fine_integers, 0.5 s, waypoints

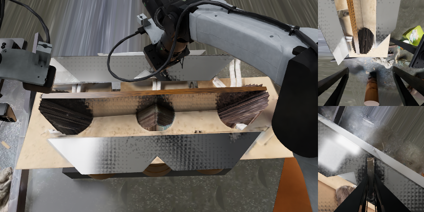R 469 -11 62, 33 21 -92, 54 -84 0, 13. L 292 264 191, 6 1 -100, -100 0 -6, 98. Camera 58 6 547, 49 -2 -87, -3 -100 1
46934,-1101,6158,-28532,-8372,-5820,1342,29248,26379,19073,-21862,21830,-624,9766

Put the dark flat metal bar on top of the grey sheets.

46547,-1392,9112,-28531,-8371,-5827,4496,29219,26388,19068,-21859,21820,-620,9816
